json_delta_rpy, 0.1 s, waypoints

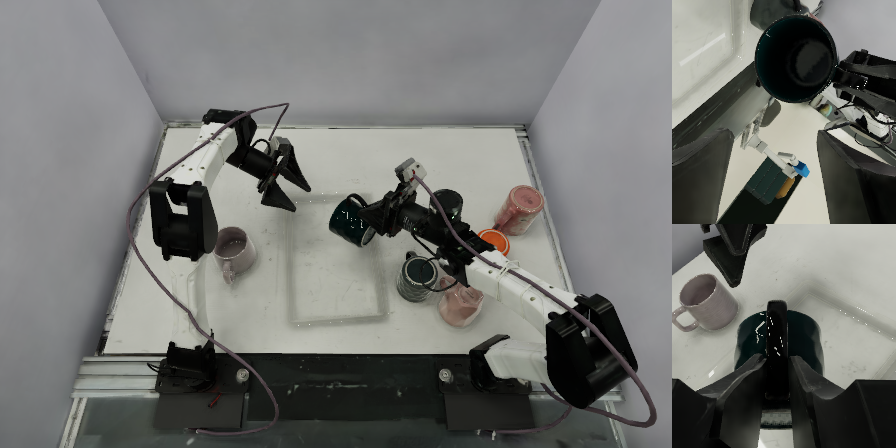R 306 -52 218, 59 79 -16, 74 -61 -28, 14. L 359 101 196, -19 -83 -52, 24 -55 80, 61. Camera -175 8 962, 51 1 -86, 0 -100 -1

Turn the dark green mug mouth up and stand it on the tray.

{"right": {"position": {"x": -4.0, "y": 8.0, "z": 44.0}, "rotation": {"roll": 9.0, "pitch": -6.4, "yaw": -0.4}, "grip": 0.00}, "left": {"position": {"x": 2.1, "y": -12.0, "z": 12.4}, "rotation": {"roll": -3.6, "pitch": 5.3, "yaw": 2.4}, "grip": 0.73}}
